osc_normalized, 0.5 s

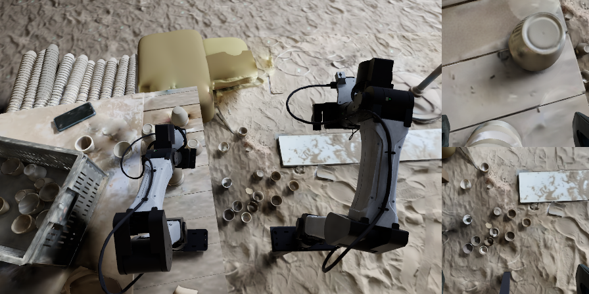R 274 -253 307, 47 0 -88, 0 -100 0, 98. L 279 211 76, 46 -5 -89, -10 -99 0, 93. Camera -115 50 892, 47 1 -88, -1 -100 -2

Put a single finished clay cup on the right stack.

[0.000, 0.000, 0.000, 0.000, 0.000, 0.000, -1.00, 0.125, -0.084, -0.123, -0.011, 0.003, -0.148, -0.92]
